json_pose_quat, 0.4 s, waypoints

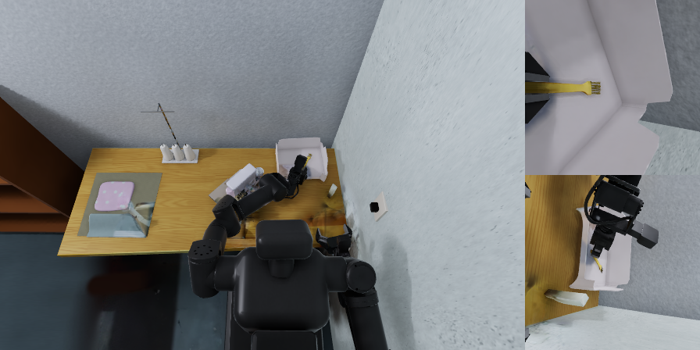R 253 -229 158, 95 14 -29, 16 -99 2, 107. L 586 -140 52, 73 -37 -58, -45 -90 1, 12. Camera -155 39 1379, 47 2 -88, 1 -100 -1
{"right": {"position": [0.253, -0.229, 0.158], "rotation": [0.037, -0.800, -0.070, -0.595], "gripper": 0.107}, "left": {"position": [0.586, -0.140, 0.052], "rotation": [0.110, 0.866, -0.201, 0.445], "gripper": 0.012}}

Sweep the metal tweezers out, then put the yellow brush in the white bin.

{"left": {"position": [0.590, -0.141, 0.051], "rotation": [0.106, 0.864, -0.204, 0.447], "gripper": 0.000}}
